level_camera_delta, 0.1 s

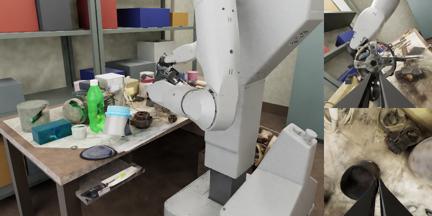R -48 421 1447, -34 94 1, 2 0 100, 7. L 35 289 1292, 29 -5 96, 76 62 -19, 15. Camera 463, 0 32 95, 100 0 0

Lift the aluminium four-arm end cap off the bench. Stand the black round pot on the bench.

R500503503501501500493 L500496496506500500485
